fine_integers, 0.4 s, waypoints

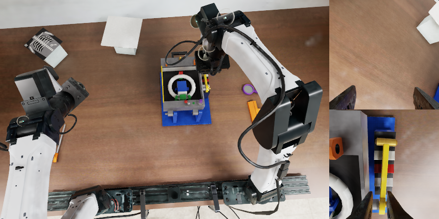R 405 -131 143, 7 -1 -100, -2 -100 1, 13. L 333 296 201, 64 3 -77, 47 -80 37, 55. Camera 61 30 791, 31 -1 -95, -7 -100 -1
40524,-13105,14278,31326,-258,1145,1310,33293,29607,20138,26365,8932,9723,5509

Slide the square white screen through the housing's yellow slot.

40552,-13674,15427,31160,-507,1582,1222,36075,27195,17912,22923,11035,11189,5644
